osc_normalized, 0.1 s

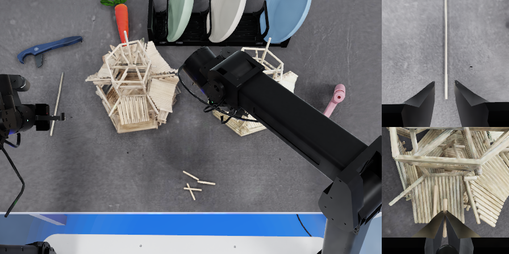R 357 -98 144, 35 -22 -91, -53 -85 0, 3. L 349 364 85, 48 -1 -87, -1 -100 0, 21. Camera -3 10 848, 39 -2 -92, 0 -100 2

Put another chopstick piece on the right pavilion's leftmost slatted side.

[0.024, -0.008, -0.036, 0.000, 0.000, 0.000, 1.00, 0.000, 0.000, 0.000, 0.000, 0.000, 0.000, 0.52]
